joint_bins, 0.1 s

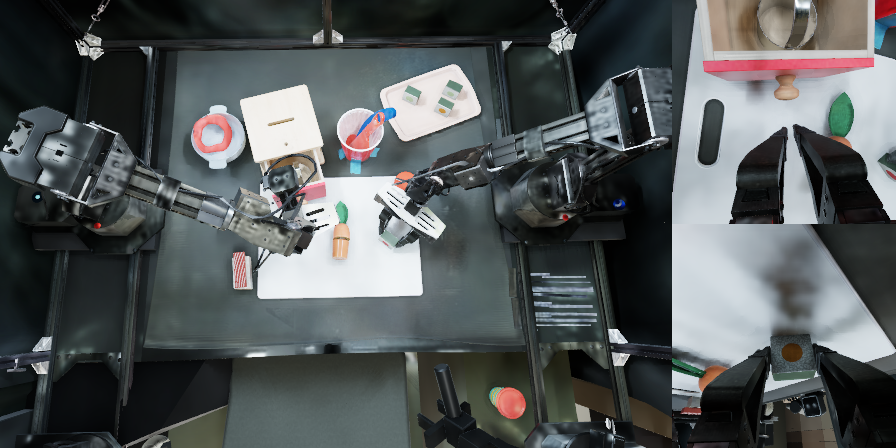R joints 0 4 45 40 30 99, -77 -132 26, -32 27 -91, -66 -75 1, 38. L joints -17 19 9 26 66 -135, -41 51 65, 40 -8 -91, 24 -95 18, 4. Camera -240 -2 888, 22 -1 -98, -2 -100 1

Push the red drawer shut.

127 126 129 127 129 128 81 128 128 128 128 128 128 13
